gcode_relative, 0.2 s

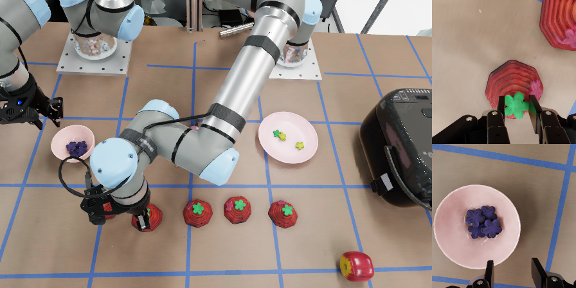R 417 -400 121, 0 0 -100, 18 -98 0, 43. L 648 -127 58, 0 0 -100, -94 -35 0, 29. Camera 857 11 802, -49 7 -87, 2 100 7

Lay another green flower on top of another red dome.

T1 G91 G1 X0.0 Y0.0 Z0.0 A0.0 B0.0 C0.0 S43.5
T2 G91 G1 X-0.2 Y-0.3 Z-0.7 A0.0 B0.0 C0.0 S4.5
